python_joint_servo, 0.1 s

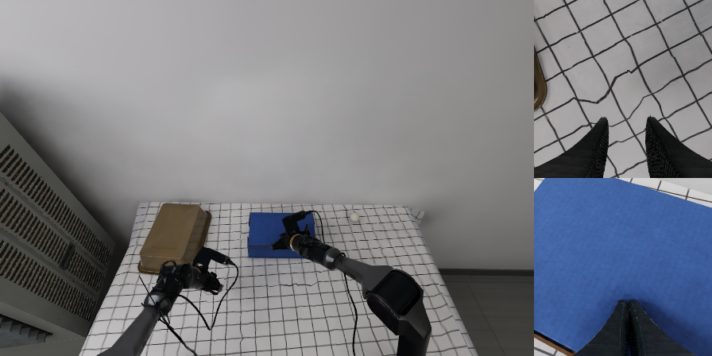R joints 39 111 -72 -36 15 45, 417 -10 106, 59 30 -75, 42 -91 -3, 0. L joints -6 71 -36 -14 39 26, 250 238 121, 33 -14 -93, -39 -92 0, 26. Camera -67 48 936, 69 1 -73, 1 -100 0
right.servo_j([0.680, 1.943, -1.256, -0.622, 0.268, 0.781])
right.gripper.move(0.000)
left.servo_j([-0.110, 1.231, -0.634, -0.253, 0.688, 0.452])
left.gripper.move(0.026)

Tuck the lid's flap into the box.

right.servo_j([0.689, 1.912, -1.247, -0.524, 0.335, 0.683])
left.servo_j([-0.118, 1.224, -0.633, -0.247, 0.676, 0.444])
